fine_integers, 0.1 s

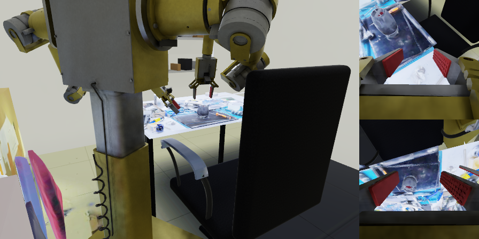R 498 -83 148, 16 14 -98, -69 72 -1, 78. L 442 31 83, 30 -58 -76, -91 -42 -4, 61. Camera -509 -525 384, 83 47 -31, 50 -87 0
49844,-8301,14842,-11013,27248,1060,7840,44204,3144,8303,22297,-14547,8632,6083

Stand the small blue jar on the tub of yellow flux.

49844,-8301,14842,-11013,27248,1060,7960,41230,4028,9577,21293,-17224,6823,5792
